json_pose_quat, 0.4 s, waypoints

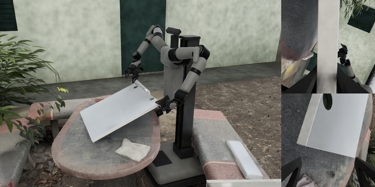R 270 -213 229, 41 60 -69, 73 23 64, 80. L 242 302 211, 36 -90 -24, 39 -9 92, 22. Camera 854 1707 839, -31 -89 -34, -94 33 0
{"right": {"position": [0.270, -0.213, 0.229], "rotation": [0.022, 0.476, 0.785, 0.396], "gripper": 0.080}, "left": {"position": [0.242, 0.302, 0.211], "rotation": [0.616, 0.738, 0.276, 0.017], "gripper": 0.022}}

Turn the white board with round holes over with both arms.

{"right": {"position": [0.260, -0.207, 0.228], "rotation": [0.026, 0.457, 0.792, 0.404], "gripper": 0.081}, "left": {"position": [0.255, 0.301, 0.231], "rotation": [0.623, 0.732, 0.273, 0.017], "gripper": 0.000}}
